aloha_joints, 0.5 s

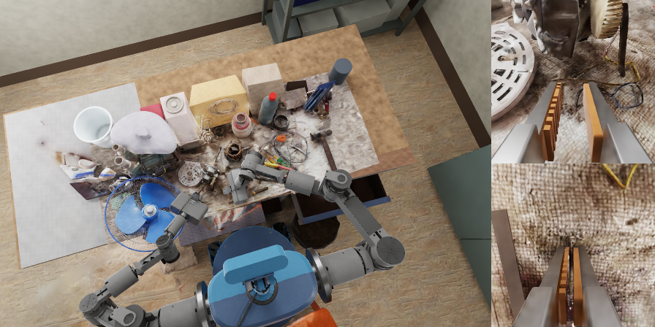R joints 6 105 -39 88 73 -36, 380 5 15, 0 22 -98, 100 -2 0, 3. L joints 21 39 -115 -9 28 -56, 415 138 38, 59 -58 -56, -70 -71 0, 14. Camera 175 3 1348, 23 -7 -97, -28 -96 0
[0.373, 0.677, -1.999, -0.159, 0.489, -0.977, 0.20, 0.097, 1.833, -0.678, 1.537, 1.270, -0.626, 0.04]

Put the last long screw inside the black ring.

[0.373, 0.677, -1.999, -0.159, 0.489, -0.977, 0.19, 0.134, 1.822, -0.691, 1.573, 1.289, -0.624, 0.00]
